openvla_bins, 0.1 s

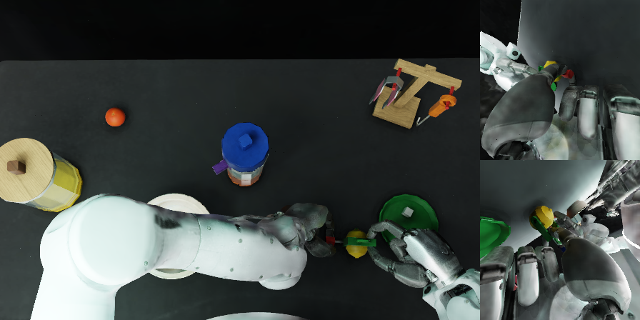R 261 168 875, -78 -1 62, -19 96 -22, 10, tips -46 -83 194, -46 -103 195, -26 -72 102, -8 -80 92, 10 -87 83. L 192 173 916, 51 56 65, -4 -74 67, 10, tips -40 88 188, -42 108 190, -23 77 100, -6 82 91, 13 89 80. Camera 951, 0 -24 -97

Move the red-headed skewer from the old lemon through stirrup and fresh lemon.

128 128 128 128 128 128 0 128 128 128 128 128 128 128 128 128 128 128 128 128 128 128 129 128 127 128 128 128 0 128 128 128 128 128 128 128 128 128 128 128 128 128 128 128
